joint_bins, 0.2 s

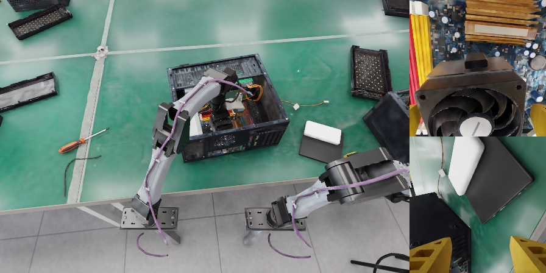R joints -82 102 67 -65 -52 -14, 170 -487 108, 77 22 -60, -57 -18 -80, 48. L joints -34 134 124 -77 6 39, 379 -41 81, -2 -11 -99, -95 -30 5, 93. Camera -164 1 876, 50 3 -86, 1 -100 -3

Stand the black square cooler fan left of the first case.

128 127 128 130 130 126 133 128 128 123 133 129 128 255
